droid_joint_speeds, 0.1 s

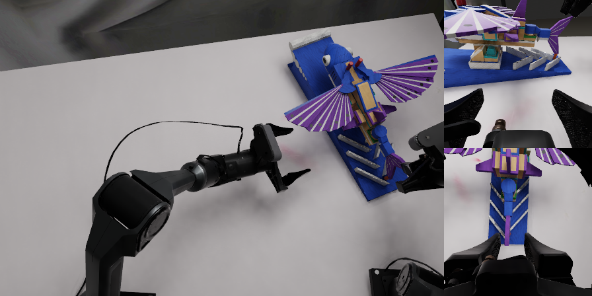R joints -33 60 -34 30 49 -67, 233 -342 153, 50 13 -86, 32 -95 4, 34. L joints -34 126 -63 49 -45 -20, 320 -122 80, 25 -91 -34, -97 -22 -11, 99. Camera -4 -1 843, 42 6 -91, -8 -99 -10

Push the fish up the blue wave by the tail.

[0.28, 0.14, 0.22, 0.07, -0.45, 0.05, 0.66, 0.00, 0.00, 0.00, 0.00, 0.00, 0.00, 0.00]
